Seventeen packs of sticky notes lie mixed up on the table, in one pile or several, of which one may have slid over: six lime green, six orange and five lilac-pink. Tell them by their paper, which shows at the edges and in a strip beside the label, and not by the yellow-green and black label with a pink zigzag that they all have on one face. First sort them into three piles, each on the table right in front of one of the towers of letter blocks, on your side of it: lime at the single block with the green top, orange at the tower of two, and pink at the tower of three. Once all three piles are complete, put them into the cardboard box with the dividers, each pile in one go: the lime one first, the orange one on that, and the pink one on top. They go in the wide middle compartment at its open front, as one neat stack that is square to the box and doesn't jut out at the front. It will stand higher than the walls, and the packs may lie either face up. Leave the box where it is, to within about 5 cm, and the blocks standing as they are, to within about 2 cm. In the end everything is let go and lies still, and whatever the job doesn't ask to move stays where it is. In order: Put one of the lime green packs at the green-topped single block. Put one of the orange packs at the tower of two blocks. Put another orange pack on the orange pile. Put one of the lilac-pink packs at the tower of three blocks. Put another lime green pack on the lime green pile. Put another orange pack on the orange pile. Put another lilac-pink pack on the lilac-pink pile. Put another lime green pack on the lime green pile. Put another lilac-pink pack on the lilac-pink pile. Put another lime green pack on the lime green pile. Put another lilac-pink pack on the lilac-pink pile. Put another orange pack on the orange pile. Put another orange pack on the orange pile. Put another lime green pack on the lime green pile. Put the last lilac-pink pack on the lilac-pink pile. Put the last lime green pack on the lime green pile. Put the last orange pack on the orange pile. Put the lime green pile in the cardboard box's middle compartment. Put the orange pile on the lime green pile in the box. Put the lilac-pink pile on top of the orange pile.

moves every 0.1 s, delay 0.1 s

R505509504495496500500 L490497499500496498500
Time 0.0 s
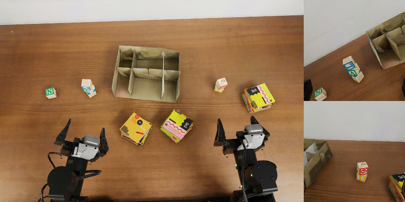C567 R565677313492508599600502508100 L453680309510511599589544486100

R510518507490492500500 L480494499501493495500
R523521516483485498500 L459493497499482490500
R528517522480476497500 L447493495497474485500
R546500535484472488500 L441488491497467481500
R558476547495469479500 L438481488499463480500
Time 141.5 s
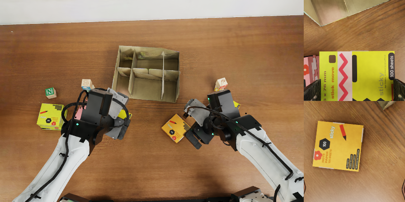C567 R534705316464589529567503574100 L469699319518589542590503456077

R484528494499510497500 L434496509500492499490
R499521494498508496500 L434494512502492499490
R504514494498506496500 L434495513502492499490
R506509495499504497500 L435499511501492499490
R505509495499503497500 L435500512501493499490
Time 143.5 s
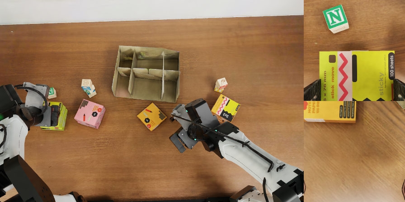C567 R528712314469590532574501567100 L412706328503589545600502490077

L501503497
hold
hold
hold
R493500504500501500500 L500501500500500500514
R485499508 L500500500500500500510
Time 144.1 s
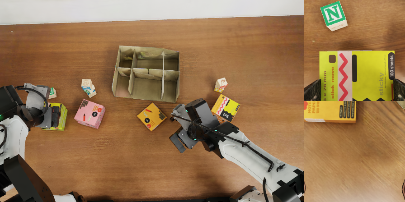C567 R528713314469590532574501568100 L412707327503590544600501490081

R470496519501503501500 L497484504503500501519
R457488532504504502500 L495469508505500503512
R450486537505505503500 L503460497512501500507
R452489533504505502500 L509451489521501498500
R463492525503504501500 L511468482531501495500
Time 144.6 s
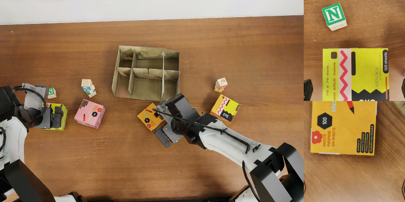C567 R512715320469590530573503568100 L413699325503586552600501492100

R472493520503504501500 L513494480536502492500
R484491516503504501500 L509512485529503493500
R491491513503503501500 L508513492522505495500
R495490511503502501500 L507502500514505497500
R495491510503502501500 L508499501506504497500
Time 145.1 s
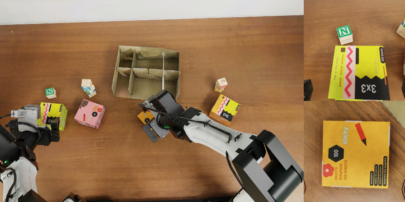C567 R507715323470590530575502567100 L411700320502560580600504494100

R495490510503502501500 L508500501502503497500
R495491510503501501500 L504499501
R496492508 L503500500
R498496504 L503500500
hold
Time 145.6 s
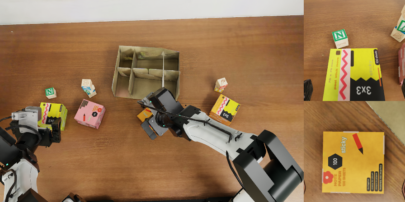C567 R505713326469589533575501566100 L413700320506557582600502491100

hold
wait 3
R497509503499500499500
R494518505498500498500
R492522507
R490520509500500500500
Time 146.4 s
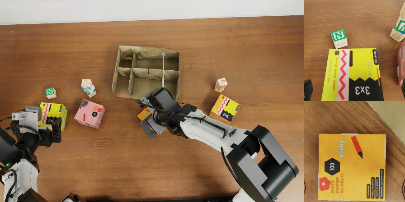C567 R505717327471591531575501566100 L413700320506557582600502491100

R490510508
R492503506502500502500
R495499504502500502500
R496498503
R498499501
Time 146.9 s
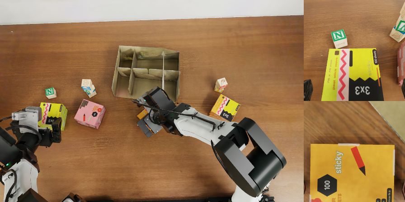C567 R502721329471590532575501566100 L413700320506557582600501491100

R498499501
R498499501
R498499501
hold
hold
hold
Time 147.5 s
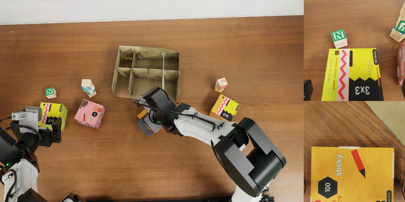C567 R502721329470590533575501566100 L413700320506557582600501491100

hold
hold
R500500499500500500468
R500501499500500500468
R497483503502500502486
R495466507505500504491
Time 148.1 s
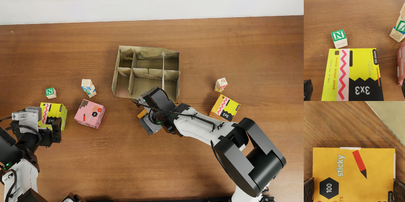C567 R501720329470590533575501566078 L413700320506557582600501491100

R504440502507499506491
R513415497510497508491
R532416491510494508490
R550434486508491505490
R570471486502488499490
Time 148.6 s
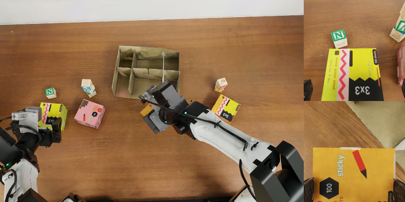C567 R508699327466586538574500567078 L413700320506557582600501491100

R578499486498485495490
R577510497497483496490
R573510505498480498490
R570504514501479500490
R568502519503479501490
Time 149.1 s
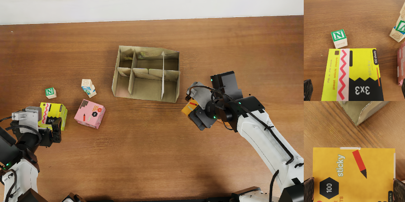C567 R543697327469590530570500571078 L413700320506557582600501491100

R560506521503481502490
R554512518503484503490
R533519509502487504490
R516521503502490504490
R502510502503492504490
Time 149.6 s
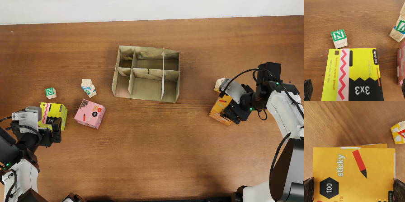C567 R569706334466591523561502580078 L413700320506557582600501491100

R497504498502494504490
R497502496501497504490
R497501496500498504490
R498502495500499504490
R498502494499499504490
